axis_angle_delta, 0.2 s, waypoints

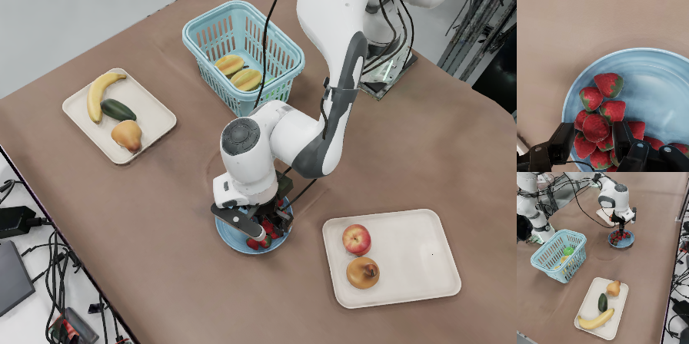R 604 192 55, -5 18 -98, 24 -95 -18, 41. Camera 839 410 966, -31 -34 -89, -74 67 0

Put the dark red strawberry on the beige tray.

position: 0.1 -0.1 0.1; rotation: -0.16 0.15 -0.98 0.4; gripper: 0.0
